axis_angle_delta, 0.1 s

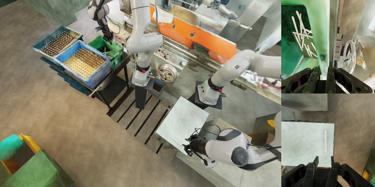R -513 -138 77, 9 24 -97, -94 33 0, 40. L 242 714 61, -26 -41 -87, 94 -30 -14, 17. Camera -628 170 897, 42 10 -90, 28 -96 3

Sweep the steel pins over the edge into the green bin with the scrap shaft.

right gripper: 4.0
left position: 1.0 -0.5 -1.1; rotation: -0.92 -0.17 -0.36 2.7; gripper: 0.0
